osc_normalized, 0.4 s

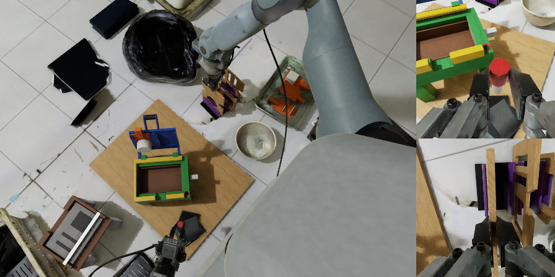R 471 -370 184, -1 0 -100, -11 -99 0, 6. L 202 96 258, 38 -72 -58, -88 -47 0, 19. Camera 123 51 1200, 21 -23 -95, -75 -67 0

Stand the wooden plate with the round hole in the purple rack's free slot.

[0.003, -0.001, -0.073, 0.000, 0.000, 0.000, 1.00, 0.000, 0.000, 0.000, 0.000, 0.000, 0.000, 1.00]
